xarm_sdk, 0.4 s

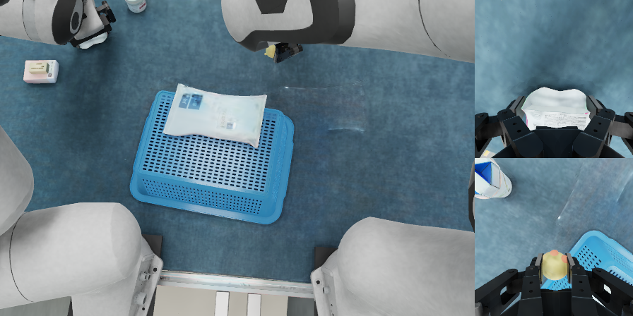R 435 -46 174, 1 0 -100, -87 -50 -1, 27. L 537 407 27, 15 14 -98, -58 81 2, 75. Camera 1 2 804, 30 2 -95, 7 -100 0
right.set_servo_cartesian([434.6, -46.0, 174.4, -179.7, -0.3, -60.2])
right.set_gripper_position(267)
left.set_servo_cartesian([536.6, 407.1, 27.3, 178.6, 11.9, -144.6])
left.set_gripper_position(753)

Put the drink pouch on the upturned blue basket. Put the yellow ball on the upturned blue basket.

right.set_servo_cartesian([370.3, -35.5, 187.2, -180.3, -0.1, -59.3])
right.set_gripper_position(0)
left.set_servo_cartesian([536.8, 407.0, 27.4, 178.6, 11.8, -144.6])
left.set_gripper_position(356)
